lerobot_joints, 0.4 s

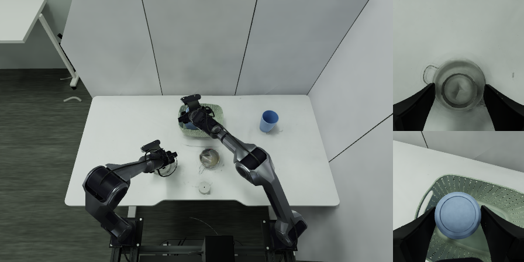R joints 41 137 -116 -25 40 37, 499 53 124, 62 20 -76, 32 -95 1, 61. L joints -36 100 -44 33 35 -89, 283 194 47, 29 17 -94, 48 -88 -1, 69. Camera -84 10 1015, 48 2 -88, 2 -100 -1
{"right_j1.pos": 40.9, "right_j2.pos": 136.8, "right_j3.pos": -116.0, "right_j4.pos": -25.5, "right_j5.pos": 39.6, "right_j6.pos": 36.7, "right_grip.pos": 61, "left_j1.pos": -36.0, "left_j2.pos": 100.1, "left_j3.pos": -44.3, "left_j4.pos": 32.6, "left_j5.pos": 34.5, "left_j6.pos": -89.0, "left_grip.pos": 69}

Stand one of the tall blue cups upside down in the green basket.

{"right_j1.pos": 40.8, "right_j2.pos": 138.1, "right_j3.pos": -113.5, "right_j4.pos": -27.2, "right_j5.pos": 36.6, "right_j6.pos": 39.9, "right_grip.pos": 21, "left_j1.pos": -35.6, "left_j2.pos": 100.3, "left_j3.pos": -44.2, "left_j4.pos": 32.9, "left_j5.pos": 34.1, "left_j6.pos": -89.3, "left_grip.pos": 68}
